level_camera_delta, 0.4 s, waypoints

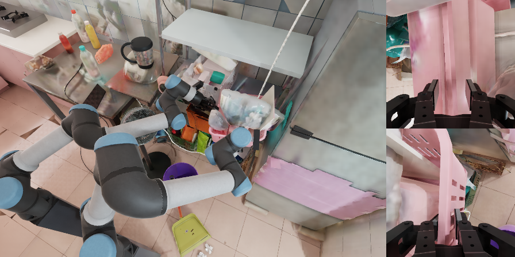R 248 851 534, 24 85 48, -9 51 -86, 9. L 114 820 717, 77 63 -8, 59 -76 -25, 34. Camera 1789, 0 81 58, 100 0 0

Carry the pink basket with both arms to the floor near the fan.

R500500500500500500492 L516514499500500500500
